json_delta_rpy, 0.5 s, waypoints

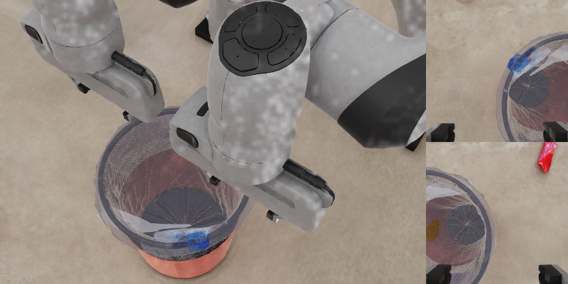R 486 -127 337, 0 0 -100, 0 -100 0, 77. L 496 117 335, 1 2 -100, 1 -100 -2, 78. Camera 726 230 891, -42 -30 -86, -58 82 0

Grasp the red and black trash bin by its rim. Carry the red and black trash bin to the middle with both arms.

{"right": {"position": {"x": 4.0, "y": 0.6, "z": -1.0}, "rotation": {"roll": 0.0, "pitch": 0.2, "yaw": -0.1}}, "left": {"position": {"x": -5.4, "y": 3.5, "z": 2.3}, "rotation": {"roll": -1.2, "pitch": 0.7, "yaw": -1.0}}}
